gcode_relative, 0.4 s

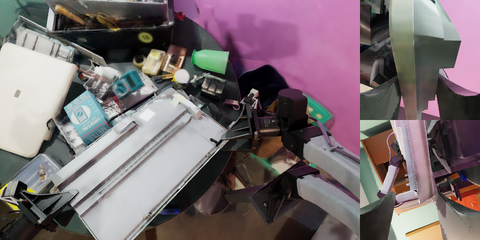R 214 -189 140, 50 84 -19, -34 -1 -94, 56. L 296 215 168, 37 -91 -20, 23 -12 96, 42. Camera 150 7 764, 28 -18 -94, -53 -85 1

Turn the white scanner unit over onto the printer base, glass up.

T1 G91 G1 X12.3 Y-1.4 Z-7.1 A-0.7 B-0.5 C-0.3 S55.8
T2 G91 G1 X-0.3 Y2.0 Z0.4 A-0.2 B0.0 C0.7 S0.0
